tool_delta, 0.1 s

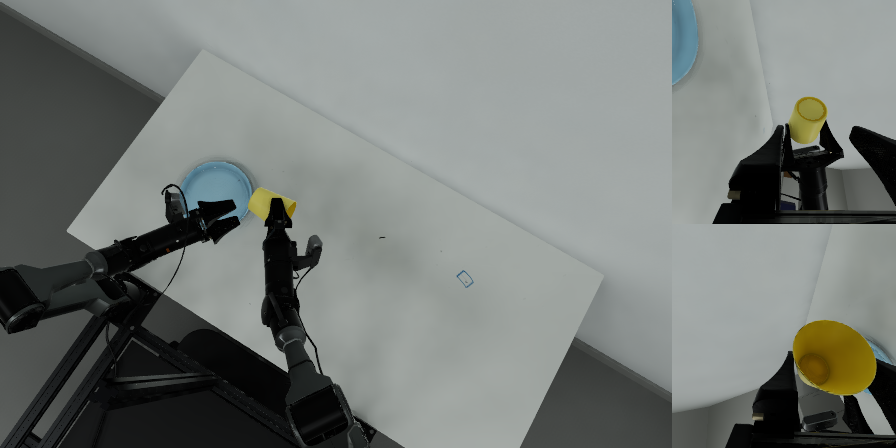R -127 1146 314, -10 28 96, -16 94 -29, 71. L -224 1144 312, 90 12 42, 7 -99 12, 85. Camera 1347, 0 97 25, 100 0 0

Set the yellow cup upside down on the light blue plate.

R501502502500501499489 L500499501500500500501
